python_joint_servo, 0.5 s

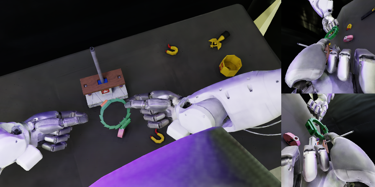R joints 97 -42 -46 106 33 -14 21, 419 -22 134, 30 95 7, -33 3 94, 9, tips -26 -87 195, -22 -101 192, -14 -76 99, 6 -79 90, 22 -88 79. L joints 77 -54 -13 83 0 27 -22, 421 97 132, -33 -94 -8, 36 -4 -93, 20, tips -43 81 195, -39 108 194, -18 73 100, 1 74 93, 22 80 85. Camera 187 29 789, 35 -14 -93, -37 -93 0
right.servo_j([1.691, -0.731, -0.811, 1.846, 0.580, -0.237, 0.366])
right.gripper.move(0.009)
right.move_thumb(-0.026, -0.087, 0.195)
right.move_index(-0.022, -0.101, 0.192)
right.move_middle(-0.014, -0.076, 0.099)
right.move_ring(0.006, -0.079, 0.090)
right.move_little(0.022, -0.088, 0.079)
left.servo_j([1.346, -0.938, -0.218, 1.453, -0.008, 0.464, -0.384])
left.gripper.move(0.020)
left.move_thumb(-0.043, 0.081, 0.195)
left.move_index(-0.039, 0.108, 0.194)
left.move_middle(-0.018, 0.073, 0.100)
left.move_ring(0.001, 0.074, 0.093)
left.move_little(0.022, 0.080, 0.085)

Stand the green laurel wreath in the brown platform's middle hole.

right.servo_j([1.667, -0.750, -0.778, 1.847, 0.555, -0.251, 0.344])
right.gripper.move(0.000)
left.servo_j([1.343, -0.931, -0.219, 1.467, 0.021, 0.427, -0.398])
left.gripper.move(0.023)
